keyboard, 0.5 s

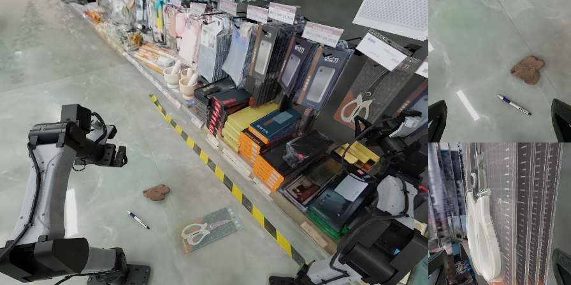R 537 392 504, -11 -15 98, 99 2 12, 98. L -339 520 414, 2 90 44, 100 0 -5, 98. Camera 821, 2 72 70, 100 -3 0

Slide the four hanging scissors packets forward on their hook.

R> s1 x1
